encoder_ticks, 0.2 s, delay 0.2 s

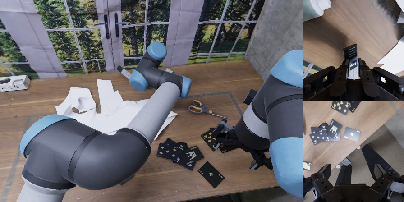R joints -205 -116 116 -88 -89 18, 327 -247 304, -1 2 -100, -68 -73 -1, 85. L joints -214 -30 45 -115 -63 108, 870 -38 74, 38 29 -88, -64 77 -2, 16. Camera 163 -4 775, 62 -10 -78, -15 -99 0
-281,724,3367,1044,1036,2258,85,-387,1710,2565,734,1328,3280,16

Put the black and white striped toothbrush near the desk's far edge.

-281,724,3367,1044,1036,2258,85,-392,1723,2551,743,1336,3295,0
